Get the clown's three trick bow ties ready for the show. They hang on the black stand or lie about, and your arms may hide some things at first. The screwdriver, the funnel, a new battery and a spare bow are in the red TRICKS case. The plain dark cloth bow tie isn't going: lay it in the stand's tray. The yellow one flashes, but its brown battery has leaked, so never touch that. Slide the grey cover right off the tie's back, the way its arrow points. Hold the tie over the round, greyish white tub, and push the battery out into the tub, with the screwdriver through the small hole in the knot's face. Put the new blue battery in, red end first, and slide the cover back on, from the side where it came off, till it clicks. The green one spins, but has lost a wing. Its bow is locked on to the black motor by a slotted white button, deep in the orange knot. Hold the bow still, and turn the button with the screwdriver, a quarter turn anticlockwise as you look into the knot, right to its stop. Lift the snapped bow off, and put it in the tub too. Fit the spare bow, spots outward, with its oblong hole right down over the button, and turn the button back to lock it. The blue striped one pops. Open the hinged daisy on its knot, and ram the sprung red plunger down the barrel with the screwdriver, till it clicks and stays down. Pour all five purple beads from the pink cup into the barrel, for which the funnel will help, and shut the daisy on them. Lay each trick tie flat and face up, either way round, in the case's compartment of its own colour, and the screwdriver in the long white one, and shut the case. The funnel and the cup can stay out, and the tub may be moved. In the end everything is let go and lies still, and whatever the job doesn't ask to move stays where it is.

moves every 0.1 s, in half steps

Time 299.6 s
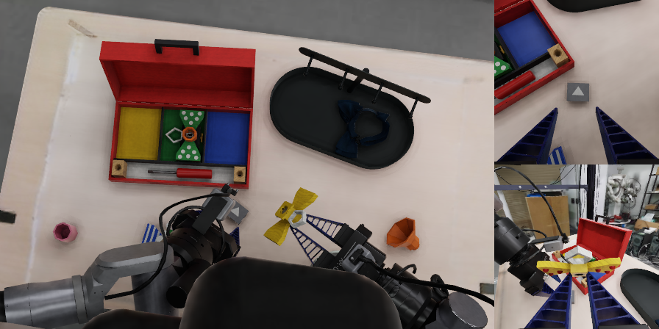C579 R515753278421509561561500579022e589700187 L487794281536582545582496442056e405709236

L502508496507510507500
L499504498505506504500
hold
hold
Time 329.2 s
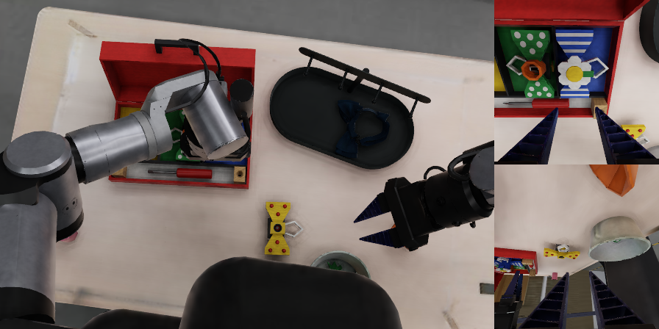C579 R547779275440578482530501405031e597696233 L484790310500600503600500498055e433692281

L541482444516504500500
L545494435513504499500
L543496441516504500500
L546498441518502498500
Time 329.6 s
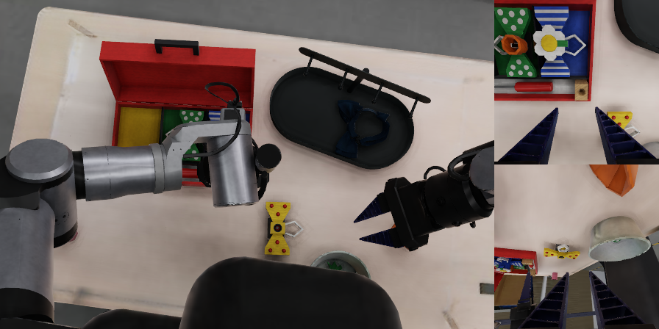C579 R547779275440578482530501405031e597696233 L492788299501599515600500498055e433695279

L549500435516502500500
L529500459509502499500e515524479
L529500459509504499500e519526477
L534498456515500502500
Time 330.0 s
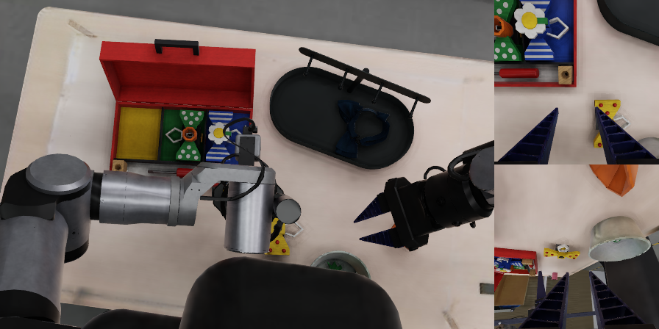C579 R547779275440578482530501405031e597696233 L499788291500597525600500498055e437700275

L549498438513502499500
L529500459509502499500
L519500470510502501488
L521498473510500501488
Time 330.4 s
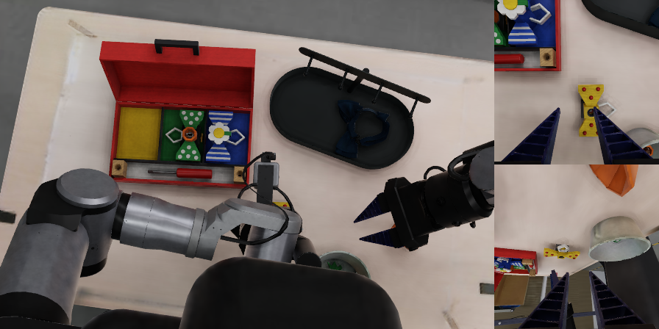C579 R547779275440578482530501405031e597696233 L506787283501594533600500497047e443703271

L522500468507502500493
L514500477507502500500
L512502481
L509502485504500500500
